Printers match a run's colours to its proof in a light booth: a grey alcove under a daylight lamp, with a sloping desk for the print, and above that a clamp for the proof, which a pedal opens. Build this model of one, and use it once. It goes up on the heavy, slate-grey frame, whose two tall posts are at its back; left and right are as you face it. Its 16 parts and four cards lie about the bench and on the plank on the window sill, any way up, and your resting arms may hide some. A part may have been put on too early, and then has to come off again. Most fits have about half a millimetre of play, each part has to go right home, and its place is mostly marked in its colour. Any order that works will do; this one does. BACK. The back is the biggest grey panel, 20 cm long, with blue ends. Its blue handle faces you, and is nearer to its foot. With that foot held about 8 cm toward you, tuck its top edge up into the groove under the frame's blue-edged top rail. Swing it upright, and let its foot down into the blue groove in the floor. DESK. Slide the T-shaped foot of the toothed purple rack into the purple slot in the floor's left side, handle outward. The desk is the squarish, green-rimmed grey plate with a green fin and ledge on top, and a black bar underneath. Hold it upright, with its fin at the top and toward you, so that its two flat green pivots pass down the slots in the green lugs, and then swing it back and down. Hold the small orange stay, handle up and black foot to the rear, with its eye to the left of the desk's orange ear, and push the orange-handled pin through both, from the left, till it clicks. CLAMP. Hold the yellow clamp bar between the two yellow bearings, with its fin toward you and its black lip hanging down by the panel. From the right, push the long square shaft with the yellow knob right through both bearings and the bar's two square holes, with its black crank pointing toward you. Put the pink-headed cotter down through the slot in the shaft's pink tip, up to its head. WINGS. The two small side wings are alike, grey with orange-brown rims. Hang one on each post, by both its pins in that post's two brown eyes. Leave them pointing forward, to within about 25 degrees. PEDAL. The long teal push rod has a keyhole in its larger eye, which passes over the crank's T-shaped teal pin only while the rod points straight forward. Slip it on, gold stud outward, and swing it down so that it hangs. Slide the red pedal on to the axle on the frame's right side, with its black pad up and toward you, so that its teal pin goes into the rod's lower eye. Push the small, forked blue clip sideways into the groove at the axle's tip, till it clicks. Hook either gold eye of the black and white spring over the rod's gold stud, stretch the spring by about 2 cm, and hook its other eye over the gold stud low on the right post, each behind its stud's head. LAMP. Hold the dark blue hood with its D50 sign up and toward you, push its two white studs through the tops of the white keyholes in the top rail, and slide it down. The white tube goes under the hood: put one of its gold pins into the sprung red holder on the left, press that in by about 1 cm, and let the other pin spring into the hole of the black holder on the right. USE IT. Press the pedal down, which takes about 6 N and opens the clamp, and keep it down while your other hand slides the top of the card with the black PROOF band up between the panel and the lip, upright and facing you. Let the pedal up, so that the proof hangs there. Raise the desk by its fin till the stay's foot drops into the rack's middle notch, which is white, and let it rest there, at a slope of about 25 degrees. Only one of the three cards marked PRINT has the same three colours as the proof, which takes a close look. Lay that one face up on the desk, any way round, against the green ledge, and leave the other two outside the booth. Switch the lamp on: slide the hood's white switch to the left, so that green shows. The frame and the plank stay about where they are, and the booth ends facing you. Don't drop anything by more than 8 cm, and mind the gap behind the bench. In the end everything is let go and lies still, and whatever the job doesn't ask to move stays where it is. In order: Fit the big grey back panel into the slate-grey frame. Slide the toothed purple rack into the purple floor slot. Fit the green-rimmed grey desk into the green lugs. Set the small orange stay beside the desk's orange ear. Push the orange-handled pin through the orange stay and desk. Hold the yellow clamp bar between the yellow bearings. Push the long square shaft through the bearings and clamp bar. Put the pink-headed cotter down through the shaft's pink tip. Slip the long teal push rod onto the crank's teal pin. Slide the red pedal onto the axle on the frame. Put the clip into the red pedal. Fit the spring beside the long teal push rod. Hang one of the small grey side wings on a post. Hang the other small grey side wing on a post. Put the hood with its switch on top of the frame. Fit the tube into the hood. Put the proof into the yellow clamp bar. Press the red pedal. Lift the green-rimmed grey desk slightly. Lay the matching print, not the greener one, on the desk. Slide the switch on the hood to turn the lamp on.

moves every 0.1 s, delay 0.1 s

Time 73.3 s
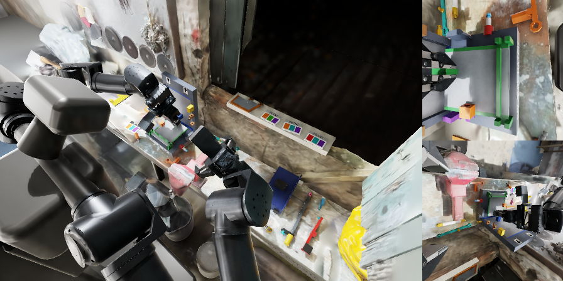C551 R499647359464561571568464564107e508634240 L462689429520595523425500566010e370635431

L500505499496500503491
L500505499496501503491e507493502
L500505499496501504491e508492502
L500504500497500503491
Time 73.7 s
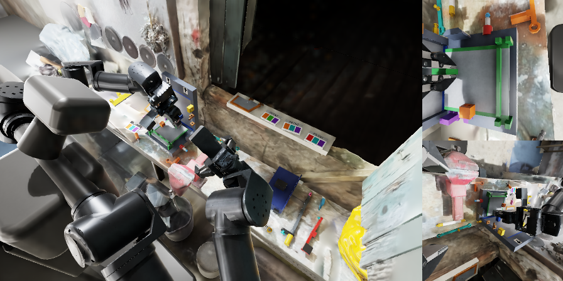C551 R499647359464561571568464564107e508634240 L463690430517597518425501566010e373634431

L500503499
hold
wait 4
L500501499500501501514
L500501499500501501514
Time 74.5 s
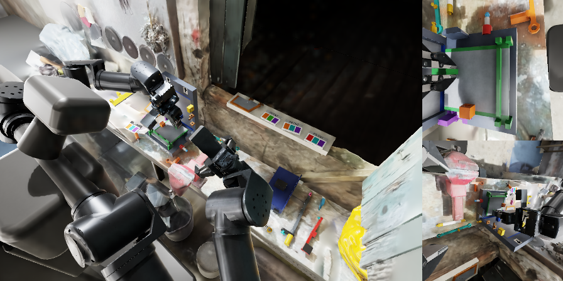C551 R499647359464561571568464564107e508634240 L463691430515598516425501566010e374633431

L500500499500500500512
L501498501
L500498501
hold
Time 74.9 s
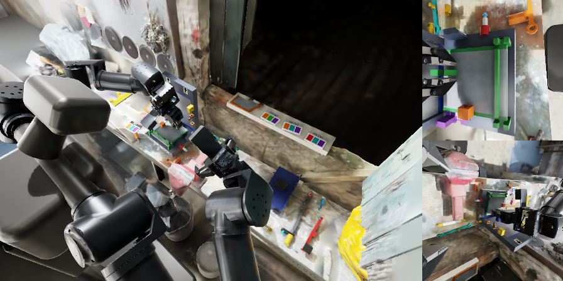C551 R499647359464561571568464564107e508634240 L463691429514598516425501566022e374633431

hold
L499492499
L498484498
L498473497
L497467497
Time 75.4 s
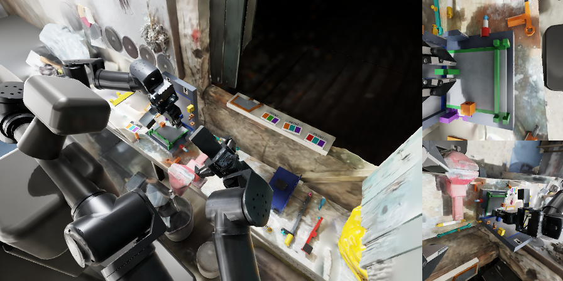C551 R499647359464561571568464564107e508634240 L462687428514598516425500566022e374631431

L499478498
L501491500e499487504
Le499490503
L499498502
